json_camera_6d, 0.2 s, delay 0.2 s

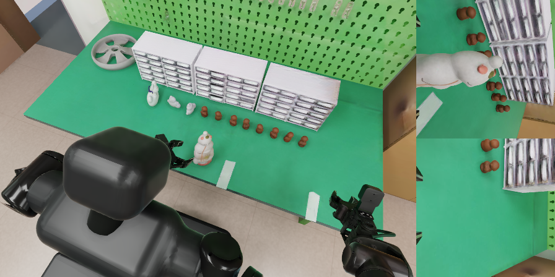R 479 211 854, 28 -29 91, 93 31 -18, 53. L -85 54 989, 78 -18 59, 51 74 -44, 82. Camera 1040, 0 -50 -87
{"right": {"position": [0.479, 0.211, 0.854], "rotation": [0.233, -0.903, -0.362, 0.932, 0.313, -0.182], "gripper": 0.053}, "left": {"position": [-0.085, 0.054, 0.989], "rotation": [0.360, -0.644, -0.675, 0.507, 0.742, -0.438], "gripper": 0.082}}

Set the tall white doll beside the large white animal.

{"right": {"position": [0.479, 0.211, 0.854], "rotation": [0.233, -0.902, -0.363, 0.932, 0.314, -0.182], "gripper": 0.054}, "left": {"position": [-0.075, 0.053, 0.997], "rotation": [0.363, -0.636, -0.681, 0.496, 0.751, -0.436], "gripper": 0.083}}
